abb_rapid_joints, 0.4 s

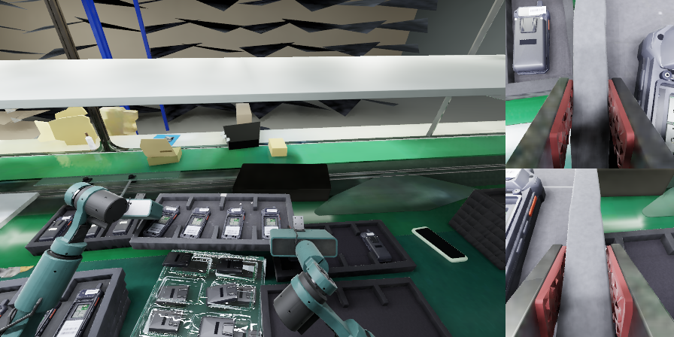R joints 146 -114 45 79 -34 -81 -134, 709 -122 208, 82 -3 -57, -3 -100 2, 19. L joints -142 -94 112 -100 4 96 -21, 772 344 200, 57 -3 -82, -2 -100 2, 17. Base. Camera 299 0 709, 83 0 -56, 0 -100 0
T_ROB_R: MoveAbsJ [146.1,-114.0,45.4,78.7,-34.0,-81.4,-133.7], vmax, fine, tool0;
T_ROB_R: g_MoveTo 18.7;
T_ROB_L: MoveAbsJ [-141.9,-93.8,111.9,-100.4,4.2,96.0,-20.5], vmax, fine, tool0;
T_ROB_L: g_MoveTo 16.6;
Set_base [0.0,0.0,0.0];

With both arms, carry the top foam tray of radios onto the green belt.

T_ROB_R: MoveAbsJ [153.9,-111.0,52.1,68.3,-27.7,-71.7,-138.1], vmax, fine, tool0;
T_ROB_R: g_MoveTo 0.0;
T_ROB_L: MoveAbsJ [-146.9,-97.2,111.5,-83.0,4.9,84.3,-24.4], vmax, fine, tool0;
T_ROB_L: g_MoveTo 0.0;
Set_base [-0.1,0.1,0.0];
